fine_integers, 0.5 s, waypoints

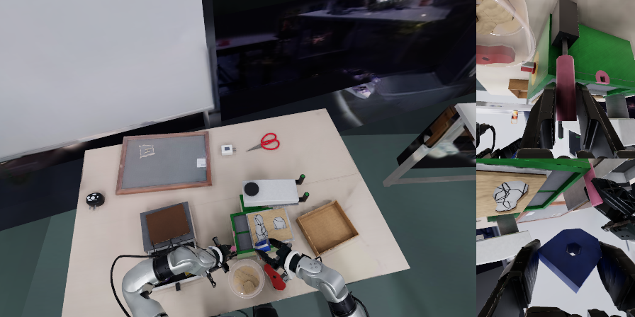R 272 -85 172, 50 73 -47, -70 66 29, 52. L 272 12 104, 37 -51 -78, 81 58 0, 17. Camera 73 -4 1067, 50 1 -87, 3 -100 1
27234,-8540,17151,-6820,20491,7900,5214,27165,1249,10406,11458,22313,-4054,1682

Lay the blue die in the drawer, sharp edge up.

27205,-8517,17154,-6833,20498,7903,3564,27236,1288,10260,11444,22296,-4028,3806
